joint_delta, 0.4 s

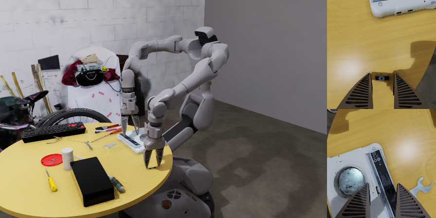R joints 5 -6 -99 -67 60 -66 32, 291 82 71, 7 19 -98, 96 -27 1, 66. L joints -7 48 124 -50 -28 -14 -67, 312 380 23, -2 -17 -98, -99 14 0, 55. Base. Camera 959 1580 816, -48 -81 -34, -86 51 0

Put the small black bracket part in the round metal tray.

R464491558587618488338501 L500500500500500500500499 B500500500
